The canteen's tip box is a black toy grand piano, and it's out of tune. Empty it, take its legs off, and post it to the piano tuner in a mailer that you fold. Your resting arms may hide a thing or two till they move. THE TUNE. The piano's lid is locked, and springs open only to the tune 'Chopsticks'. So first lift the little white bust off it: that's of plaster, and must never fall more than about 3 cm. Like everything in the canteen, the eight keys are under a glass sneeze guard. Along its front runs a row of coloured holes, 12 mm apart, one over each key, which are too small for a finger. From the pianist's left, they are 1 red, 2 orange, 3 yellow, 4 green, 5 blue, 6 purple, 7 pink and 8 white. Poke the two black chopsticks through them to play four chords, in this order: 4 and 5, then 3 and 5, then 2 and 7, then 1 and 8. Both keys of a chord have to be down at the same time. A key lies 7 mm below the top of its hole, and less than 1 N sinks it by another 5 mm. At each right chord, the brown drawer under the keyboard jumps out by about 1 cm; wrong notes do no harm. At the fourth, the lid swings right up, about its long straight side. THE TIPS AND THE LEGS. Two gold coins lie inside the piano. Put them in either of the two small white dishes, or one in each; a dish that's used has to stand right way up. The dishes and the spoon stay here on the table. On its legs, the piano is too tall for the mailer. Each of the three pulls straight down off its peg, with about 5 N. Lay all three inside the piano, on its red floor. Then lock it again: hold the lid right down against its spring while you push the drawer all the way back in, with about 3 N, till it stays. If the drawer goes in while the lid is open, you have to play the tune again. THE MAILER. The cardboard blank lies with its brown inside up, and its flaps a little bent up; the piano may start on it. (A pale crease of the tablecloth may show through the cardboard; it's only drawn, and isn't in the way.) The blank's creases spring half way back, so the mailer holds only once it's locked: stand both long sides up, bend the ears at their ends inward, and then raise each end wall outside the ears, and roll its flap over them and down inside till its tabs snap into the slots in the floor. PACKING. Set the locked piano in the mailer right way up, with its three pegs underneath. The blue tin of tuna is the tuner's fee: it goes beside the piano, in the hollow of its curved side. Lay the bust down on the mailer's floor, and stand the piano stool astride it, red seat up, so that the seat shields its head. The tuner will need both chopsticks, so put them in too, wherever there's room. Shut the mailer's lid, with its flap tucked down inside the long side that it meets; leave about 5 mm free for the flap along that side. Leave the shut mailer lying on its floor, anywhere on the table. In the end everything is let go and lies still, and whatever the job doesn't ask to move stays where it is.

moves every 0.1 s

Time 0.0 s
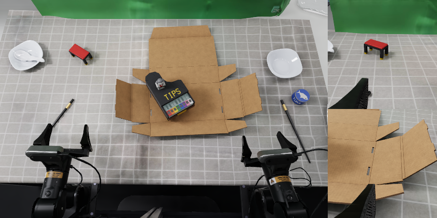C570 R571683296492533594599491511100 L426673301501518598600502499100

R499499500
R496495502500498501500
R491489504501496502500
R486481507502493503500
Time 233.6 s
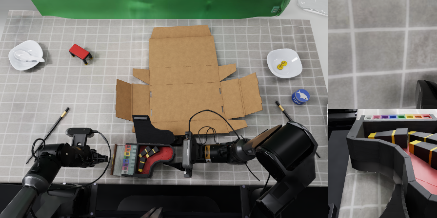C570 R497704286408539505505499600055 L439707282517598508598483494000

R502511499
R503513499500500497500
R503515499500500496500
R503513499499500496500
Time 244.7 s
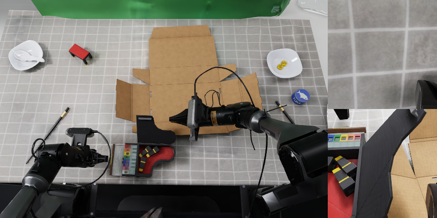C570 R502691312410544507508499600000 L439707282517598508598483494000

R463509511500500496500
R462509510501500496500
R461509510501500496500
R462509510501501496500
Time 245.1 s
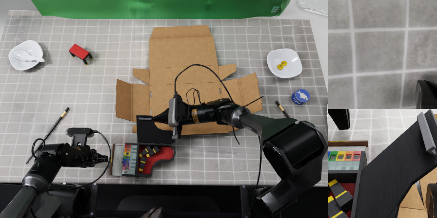C570 R487692313410544503503499600000 L439707282517598508598483494000

R476497501501502497500
R489485492501503497500
R498479483501503497500
R500476476501503497500
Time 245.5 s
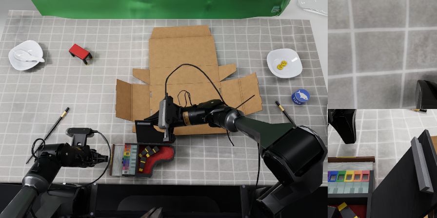C570 R482687308410544503503500600000 L439707282517598508598483494000

R501482470501503497500
R502487467502503496500
R502494466502503497500
R502498467501504497500
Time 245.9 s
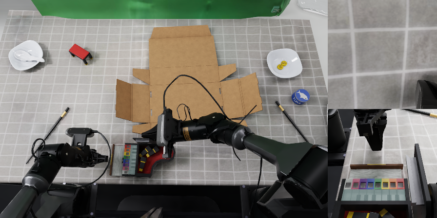C570 R481682295411545502502500600000 L439707282517598508598483494000

R503508469501504497500
R504515471502503498500
R507526479503503498500
R510531488503503497500
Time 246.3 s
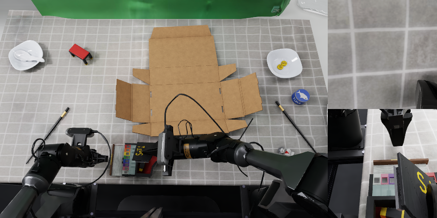C570 R482686284410544503504501600000 L439707282517598508598483494000

R509527495503502497500
R509527500502501497500 L503501500
R509525504502501496500 L506502500500499500500
R510524505501501496500 L507502500
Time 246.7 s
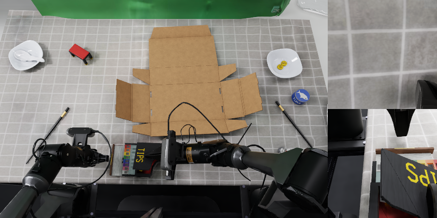C570 R483691283410543503504500600000 L440707282518598509598483494000

R510523506501501496500 L506503499
R509521506501501496500 L504503498
R508518505501501496500 L502504498
R507517504501501495500 L504505498498500502500
